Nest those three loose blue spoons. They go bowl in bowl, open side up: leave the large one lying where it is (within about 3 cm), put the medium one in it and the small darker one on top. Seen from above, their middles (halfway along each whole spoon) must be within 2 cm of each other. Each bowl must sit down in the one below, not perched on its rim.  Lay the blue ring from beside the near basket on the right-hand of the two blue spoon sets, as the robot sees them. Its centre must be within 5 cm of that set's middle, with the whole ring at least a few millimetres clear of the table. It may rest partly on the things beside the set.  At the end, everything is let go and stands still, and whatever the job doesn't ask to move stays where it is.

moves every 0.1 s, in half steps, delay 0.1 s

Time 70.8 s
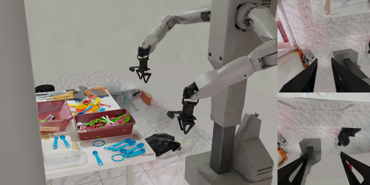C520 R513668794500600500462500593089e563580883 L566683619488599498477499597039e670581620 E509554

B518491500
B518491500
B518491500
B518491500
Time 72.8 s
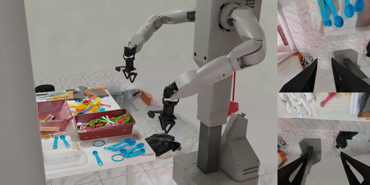C520 R488668795500600500462500593089e538580884 L541683621488599498477499597039e645581622 E509554

B519491500
B519491500
B518491500
B518491500
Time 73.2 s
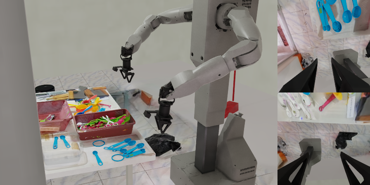C520 R483668795500600500462500593089e533580884 L536683621488599498477499597039e640581622 E509554

B518491500
B518491500
B518491500
B518491500
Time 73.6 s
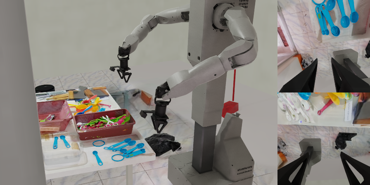C520 R478668796500600500462500593089e528580885 L531683621488599498477499597039e635581622 E509554

B518491500
B518491500
B518491500
B518491500
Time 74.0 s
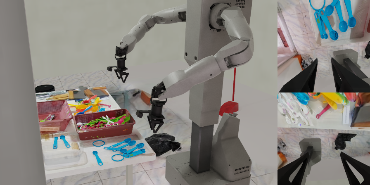C520 R473668796500600500462500593089e523580885 L526683622488599498477499597039e630581622 E509554

B518491500
B518491500
B518491500
B518491500
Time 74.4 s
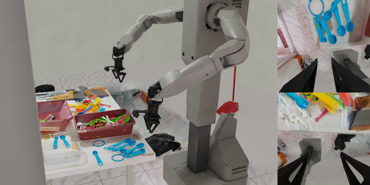C520 R468668796500600500462500593089e518580885 L521683622488599498477499597039e625581623 E509554

B518491500
B519491500
B519491500
B519491500
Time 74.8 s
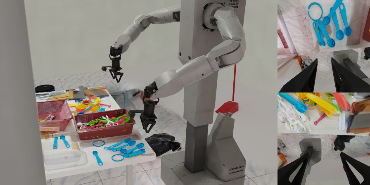C520 R463668797500600500462500593089e513580886 L516683622488599498477499597039e620581623 E509554

B518491500
B518491500
B518492500
B518492500
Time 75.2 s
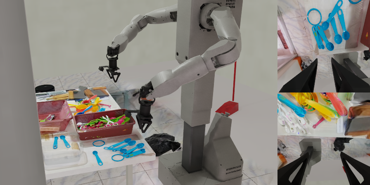C520 R458668797500600500462500593089e508580886 L511683623488599498477499597039e615581623 E509554

B518492500
B518491500
B518491500
B518491500
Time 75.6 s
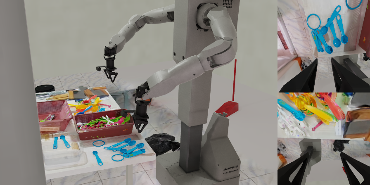C520 R453668797500600500462500593089e504580886 L506683623488599498477499597039e610581623 E509554

B518491500
B518491500
B518491500
B518491500
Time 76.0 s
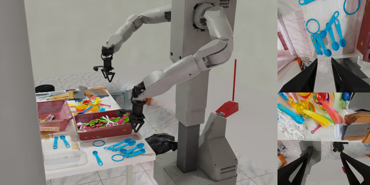C520 R448668797500600500462500593089e499580886 L501683623488599498477499597039e605581624 E509554

B518491500
B519491500
B519491500
B519491500
